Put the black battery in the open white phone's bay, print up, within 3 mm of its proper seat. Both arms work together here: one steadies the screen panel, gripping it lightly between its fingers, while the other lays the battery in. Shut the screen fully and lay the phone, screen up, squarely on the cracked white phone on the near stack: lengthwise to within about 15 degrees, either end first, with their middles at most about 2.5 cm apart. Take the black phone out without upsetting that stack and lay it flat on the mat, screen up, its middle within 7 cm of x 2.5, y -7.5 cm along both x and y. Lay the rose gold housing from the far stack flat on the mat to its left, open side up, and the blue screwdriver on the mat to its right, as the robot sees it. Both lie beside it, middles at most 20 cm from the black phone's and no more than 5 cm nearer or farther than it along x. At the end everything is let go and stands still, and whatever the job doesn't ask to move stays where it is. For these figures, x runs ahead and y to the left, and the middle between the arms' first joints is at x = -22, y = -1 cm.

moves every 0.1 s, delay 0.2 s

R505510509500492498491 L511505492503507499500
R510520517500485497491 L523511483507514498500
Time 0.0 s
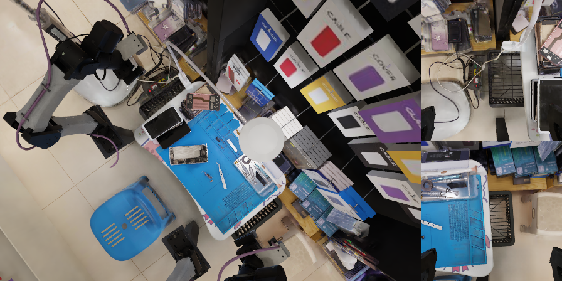C587 R542721182540587527558499419090 L442724327537589528558501419090

R509519517500485497495 L521510484507513498500
R512519522502481496492 L524506484510515496492
R515519527503478494492 L528504486512516494492
R511518524502481496495 L523503489510514495500
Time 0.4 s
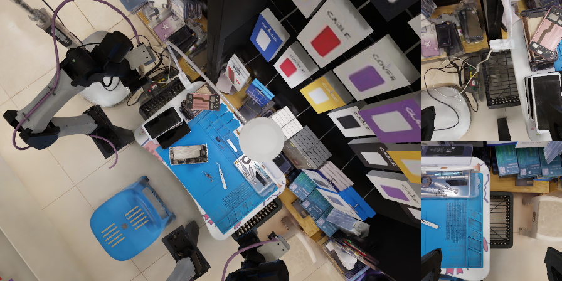C587 R544726184538588529565497424080 L447729322539589524548503412088

R512521526502479496491 L527504486511516495500
R513521529503476495491 L530504486512517494500
R510517525503479496495 L525504488510514495500
R510520527503477496491 L528504486511516494493
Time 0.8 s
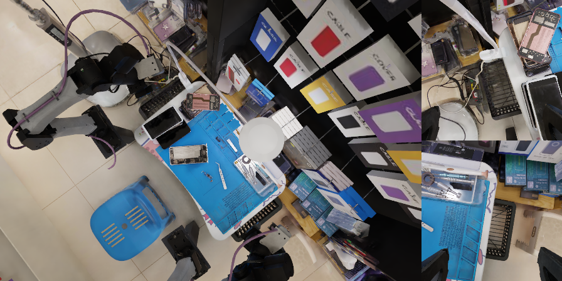C587 R548733189536586536577495436068 L454733317546586525534509406082

R511521530503475495491 L531503486512517493493
R508517525503479496495 L525502489510514494500
R508521527503478496491 L528503486511516494500
R509522529503476495491 L532503485512518493500
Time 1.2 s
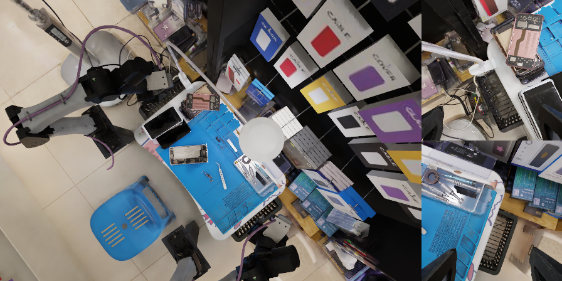C587 R553740195531585543587493452058 L462737310551583523517516403076

R506518525503479496495 L526504487510515494500
R507522527503478496491 L529505485510517494493
R507523528503476496491 L533507484511518494493
R505519525503479497495 L528506487509514495500
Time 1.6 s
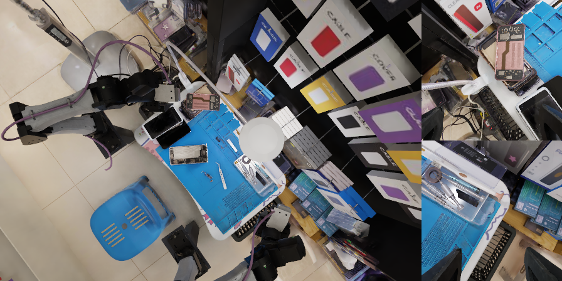C587 R557747201526584548594489468048 L469740305558579520501524403074

R506522526503477497491 L531509484510517496495
R508521528503475496492 L534509485511518494500
R506514524504479496495 L529507488509515495500
R509515526504478496491 L531511486509517495500
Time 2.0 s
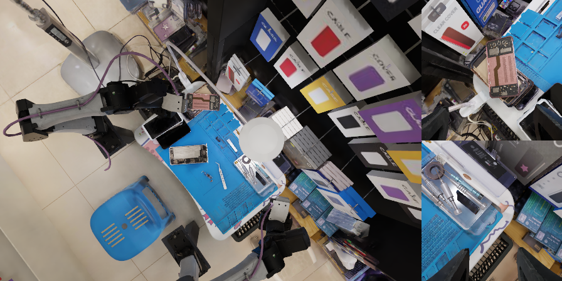C587 R560755206518583552598487486035 L476743300563576516487531406066

R511515528505476495491 L535510485510519494500
R509511525505480496495 L530507487508516494500
R509517525504478496491 L532511484508519494493
R508519525504475496491 L535511484509521493493
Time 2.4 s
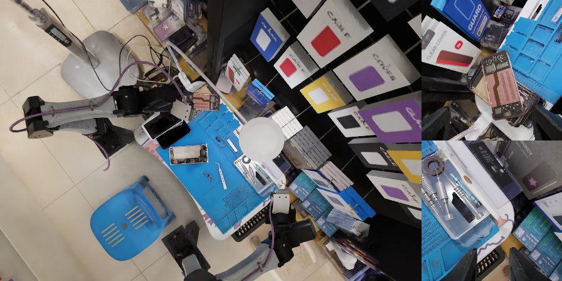C587 R564762212511583555599484504025 L484748296566574513473540412065

R507512523504479497495 L530508486508518494500
R506518523503478498492 L532512484508519494500
R504520523503476499492 L535513484509521494500
R503516521503479499500 L530510486507518494500
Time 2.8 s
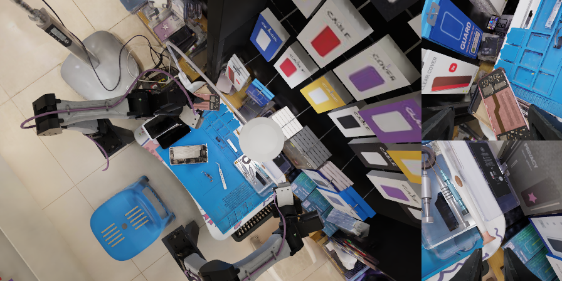C587 R570768217505582557595479522015 L492754293570571507460547421058

R502522520503478500492 L533512484508520494493
R501524520502476501492 L537507483509522492493
R500518519502480501500 L533502485507519492500
R493512513502486503500 L537503484507520492500
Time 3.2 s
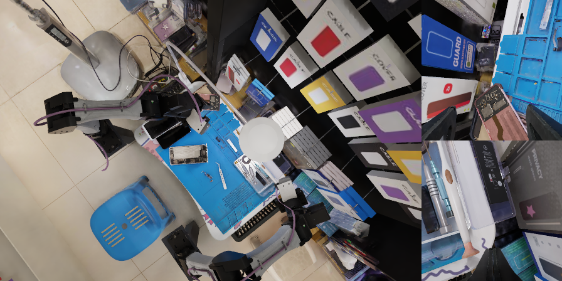C587 R575775223498582558588474539000 L499761290570571501448552432054

R483504505502491505500 L540502483508522491500
R484499504502494505500 L536498485507519491500
R487499505502496505500 L536504483507521492492
R487499505502497506500 L537506482508523492492
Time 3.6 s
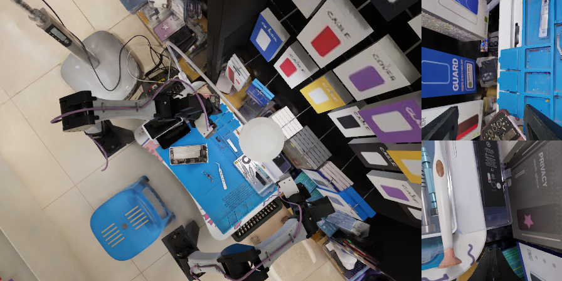C587 R578779226494582558582471549000 L508767287571570494439558446052

R490499504502497505500 L534502484506519492500
R493500503501498504500 L534506482507520493500
R496502501 L535509480508522493500
R498504500 L533505483506519493500
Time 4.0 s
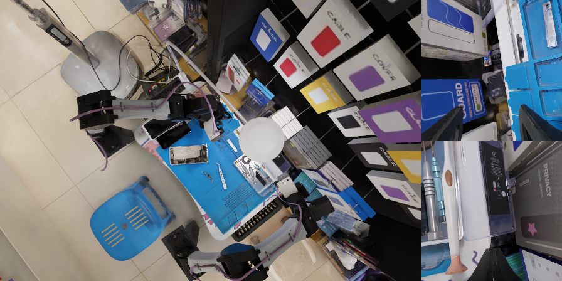C587 R575778227490580559581472551000 L517772284572568486433563461045

R499504500 L533510483506519494493
R500502500 L533513482505518495493
L535512483505517495500
L535518481504516496500
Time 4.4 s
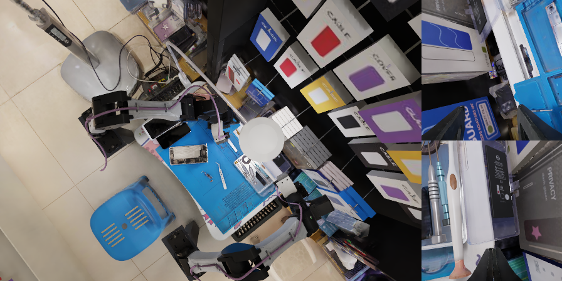C587 R574778227488580559581474552000 L526776281571567480430568477040

L534521481504514498500
L534521482503513498500
L524517485502511499500
L518516486501510500500
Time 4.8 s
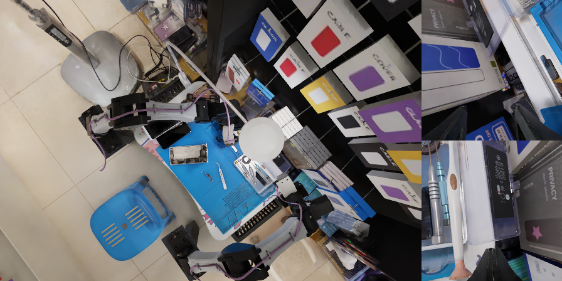C587 R574779227487580559581475552000 L538782277571566475431571490038

L516513488501509500500
L517512487500508500500
L513514487500508501500
L509514487499507502500
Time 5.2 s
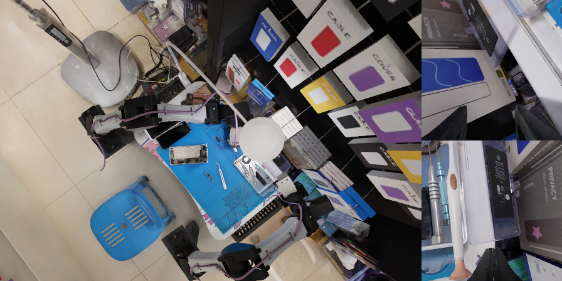C587 R574779227487580559581475552000 L546786276570565473431573497038

L507513489499506502500
L506511490499506502500
L506510490499506501500
L506510490499506501500
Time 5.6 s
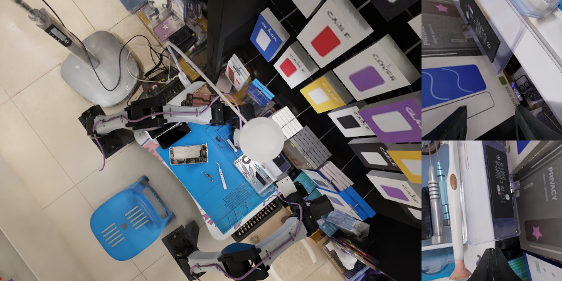C587 R574779227487580559581475552000 L549789274569566471431573501038

L506511489499505501500
L504510489498505501500
L501508490498504502500
L500506491498504502500
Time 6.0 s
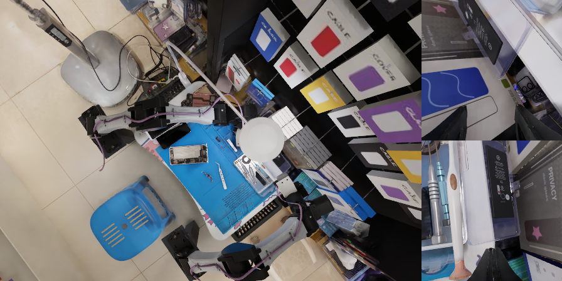C587 R574779227488580559581475552000 L552790274569566470432573503038

L500505492498503501500
L500505493498503501500
L500506493498503501500
L500505493498503501500
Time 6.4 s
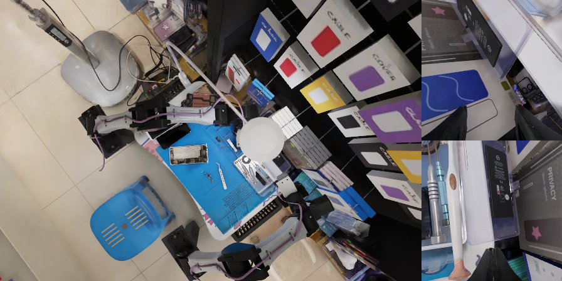C587 R574779227488580559581474552000 L552791273569566470431573504038

L500503495
L499501497
hold
hold
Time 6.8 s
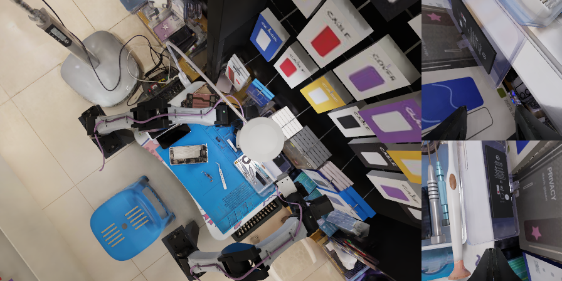C587 R574779227488580559581474552000 L552792272567567467431572504038

hold
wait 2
R489502495493500498514
R477504490486499497508
R466505486480499496509
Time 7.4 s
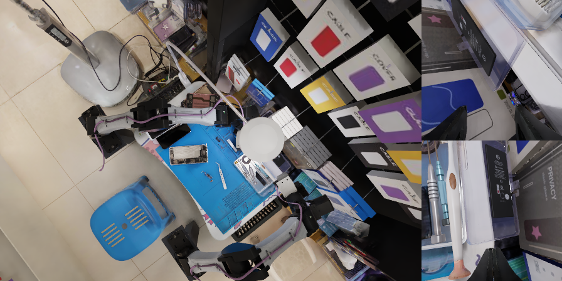C587 R574779227488580558581474552001 L552792271567566467431572504038

R462502483477499495500
R463501479475500494509
R464503475474501494507
R463506473473502495510
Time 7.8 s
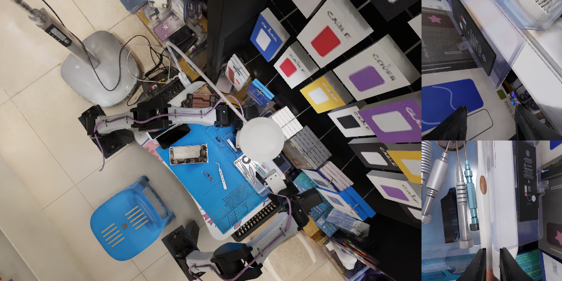C587 R565781226490590543578480559012 L552792271567566467431572504038

R463507472473502495507
R465508472473502495510
R467508472473502494507
R478505476480502496500
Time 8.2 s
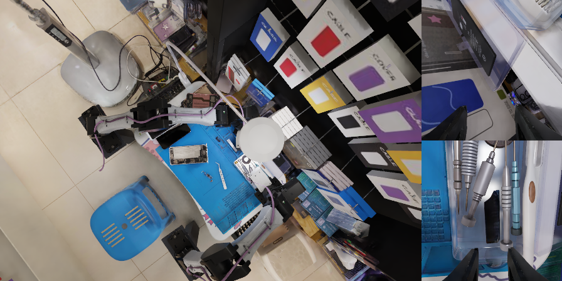C587 R553782222495598520576491564024 L552792271567566466431572504038

R486509479486503498500 L506504498
R493512482492503499500 L511508496
R495512484495503500500 L512509496
R497513488497502500500 L509514494
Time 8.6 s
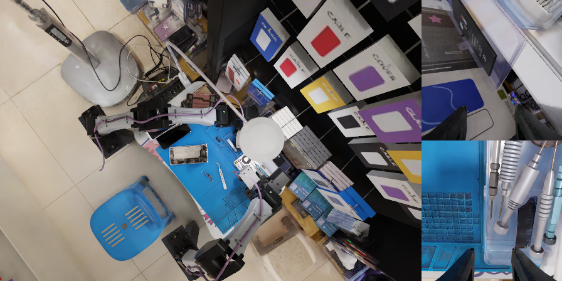C587 R546785219499600503575499566029 L552792271567566467431572504038

R500512492 L505516494500499503500
R499513493 L505515496500499503500
R498513492 L505512497500498503500
R497515491497501501500 L504512498500498502500
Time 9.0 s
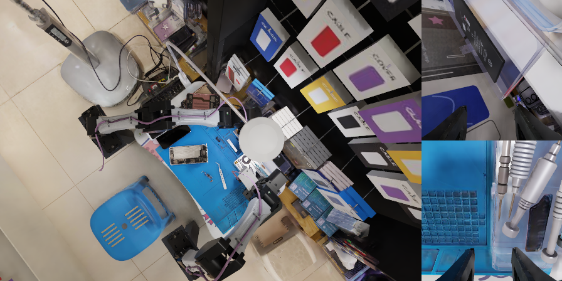C587 R546788217500600501576499565029 L556794270568565466432573505038

R498516491497501501500 L503512499500498502500
R497517491497501501500 L502514499500498502500
R496518491497502502500 L503512499500498502500
R496516490496502502500 L502510500500498502500
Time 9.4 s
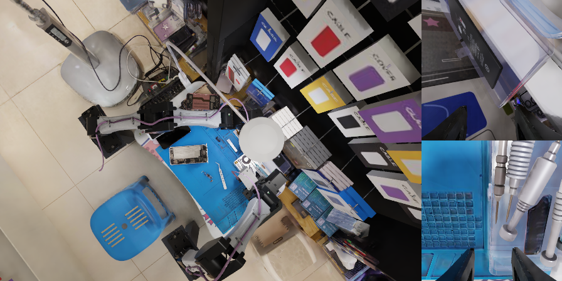C587 R546789218501600502576498565029 L557796269567566465432573506038

R496514490496502503500 L502506500
R496513490496501503495 L501505500
R495512489496501503495 L500505500
R495512490496501503490 L500506500500498502500
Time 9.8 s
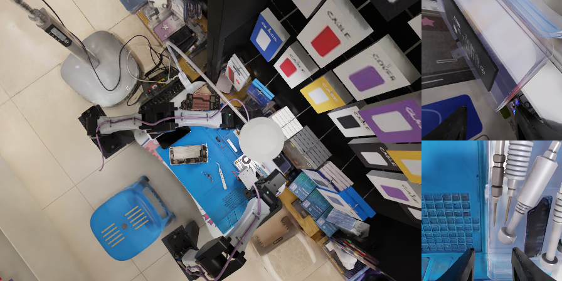C587 R547791218502600503576497565029 L557798269567566465432573506038

R495512490496501503490 L499506500
R495510491496501503490 L499505500
R496507493497501502491 L499504500
R499502496499501501493 L499504500
